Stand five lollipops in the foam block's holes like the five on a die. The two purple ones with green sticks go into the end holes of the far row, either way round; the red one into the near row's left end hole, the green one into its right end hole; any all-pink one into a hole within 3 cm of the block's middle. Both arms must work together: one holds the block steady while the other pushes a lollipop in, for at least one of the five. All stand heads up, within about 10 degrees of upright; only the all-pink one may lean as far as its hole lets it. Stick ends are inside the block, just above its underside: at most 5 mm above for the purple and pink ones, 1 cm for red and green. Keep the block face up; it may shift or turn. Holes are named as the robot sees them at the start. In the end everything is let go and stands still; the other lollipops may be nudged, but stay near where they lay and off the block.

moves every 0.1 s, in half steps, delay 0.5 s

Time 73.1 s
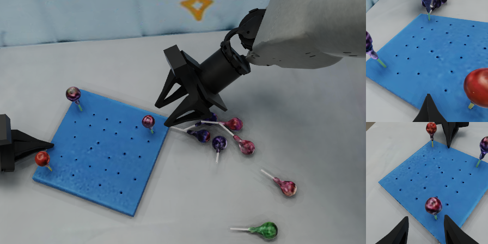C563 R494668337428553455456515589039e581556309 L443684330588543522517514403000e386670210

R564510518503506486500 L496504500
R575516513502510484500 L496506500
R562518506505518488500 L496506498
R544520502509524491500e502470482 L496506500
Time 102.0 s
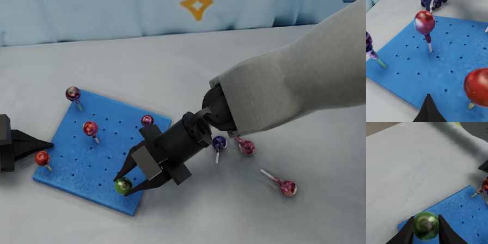C563 R477669305424550459441473576026e578553308 L443684330588543522518514403000e387671210

R500504498 L496506498
R500504498 L496506498
R500506498 L496506498
R500506498 L496506498
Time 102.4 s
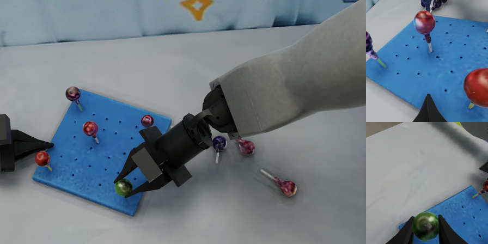C563 R477670304424550459441473576026e578553308 L443684330588543522518514403000e387671210

R500506498 L496506498
R502506498 L496506498
R502504500 L496504500
R500504500 L496506498
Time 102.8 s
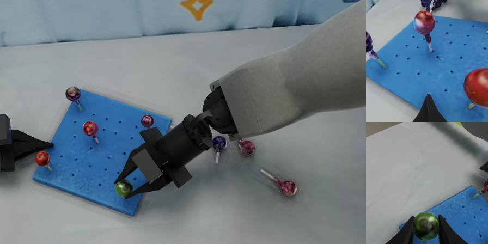C563 R477670304424550460441473576026e578553308 L443684330588543522518514403000e387671210

R500506500 L496506498
R500508498 L496506498
R502508498 L496506498
R500500500 L496506498
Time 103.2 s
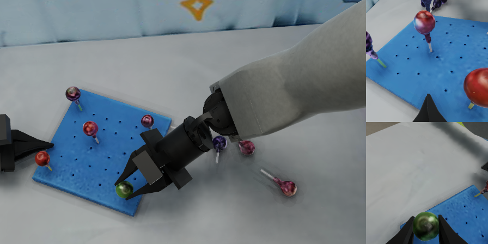C563 R477671304424550460441472576026e578554308 L443684330588543522518514403000e387671210

L496506498
L496506498
L496506498
R502502500 L496506498
